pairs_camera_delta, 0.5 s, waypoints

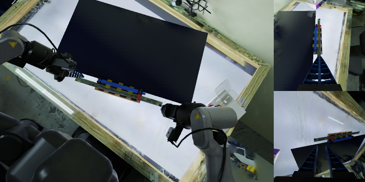R 124 85 769, -34 4 94, -89 -33 -31, 27. L -251 -68 787, 66 34 67, -27 94 -21, 0. Camera 927, 4 -20 -98

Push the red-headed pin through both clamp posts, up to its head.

done
